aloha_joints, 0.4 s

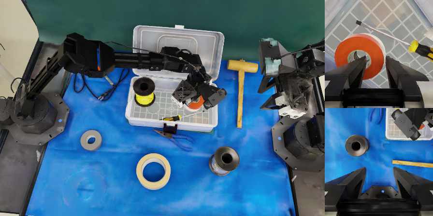R joints 1 -33 17 1 85 -1, -7 -219 321, -2 34 -94, 100 4 -1, 40. L joints 14 43 -29 -7 73 60, 114 -69 50, -10 -7 -99, -71 70 2, 24. Camera -320 13 849, 44 2 -90, 9 -100 2
[0.249, 0.756, -0.501, -0.118, 1.276, 1.050, 0.38, 0.026, -0.568, 0.305, 0.019, 1.486, -0.020, 0.64]

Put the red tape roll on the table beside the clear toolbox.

[0.238, 0.517, -0.433, -0.106, 1.413, 0.889, 0.09, 0.026, -0.568, 0.305, 0.019, 1.486, -0.020, 0.63]
